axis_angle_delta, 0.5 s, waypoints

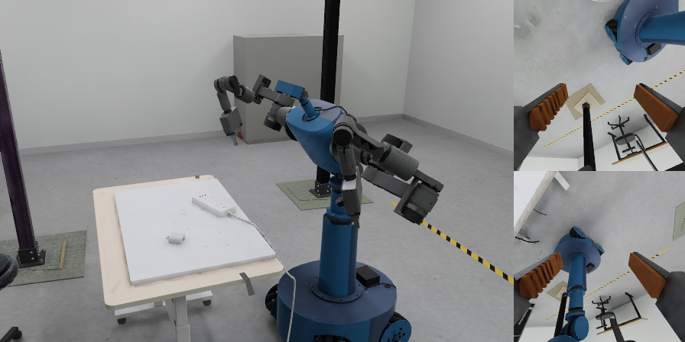R 298 -485 195, -31 6 -95, -69 -70 18, 68. L 308 493 197, -28 -3 -96, -61 -77 20, 68. Base. Head 0 67. Camera 1168 1560 840, -40 -85 -34, -90 43 0

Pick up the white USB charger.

right position: 0.0 0.0 0.0
left position: 0.0 0.0 0.0
base: 2.5 -0.2 0.6
